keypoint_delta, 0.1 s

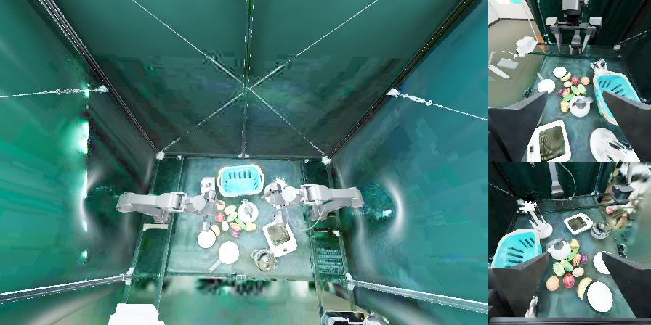R -98 968 197, 75 65 -5, -11 5 -99, 86. L 115 905 216, -78 63 -6, -7 0 100, 86. Camera 1262, 2 90 44, 100 -2 0

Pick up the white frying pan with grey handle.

R514510483505501497474524495
